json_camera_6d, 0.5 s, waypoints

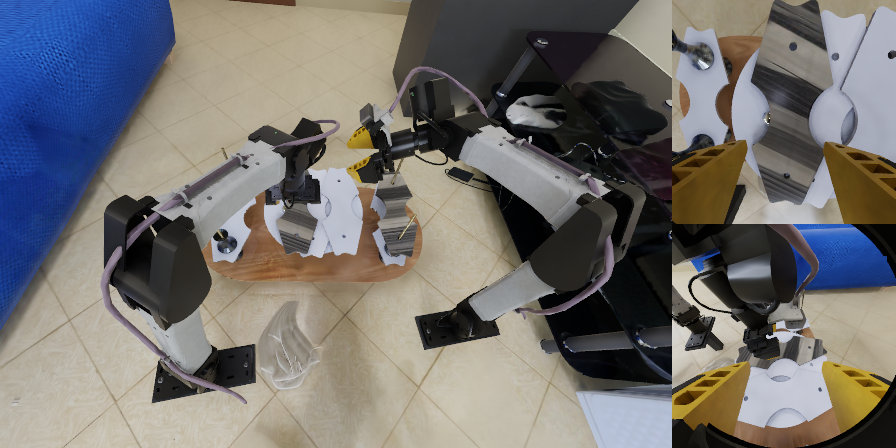R 37 -151 558, -94 15 31, 3 -86 52, 75. L -110 -67 646, -12 21 97, 99 -4 13, 74. Camera 835, 8 -50 -86
{"right": {"position": [0.037, -0.151, 0.558], "rotation": [-0.347, -0.493, -0.798, 0.031, -0.856, 0.516], "gripper": 0.075}, "left": {"position": [-0.110, -0.067, 0.646], "rotation": [-0.069, -0.976, 0.205, 0.990, -0.042, 0.134], "gripper": 0.074}}

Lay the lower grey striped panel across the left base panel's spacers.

{"right": {"position": [0.030, -0.153, 0.544], "rotation": [-0.310, -0.476, -0.823, -0.018, -0.863, 0.506], "gripper": 0.076}, "left": {"position": [-0.110, -0.066, 0.646], "rotation": [-0.066, -0.977, 0.202, 0.991, -0.040, 0.129], "gripper": 0.075}}
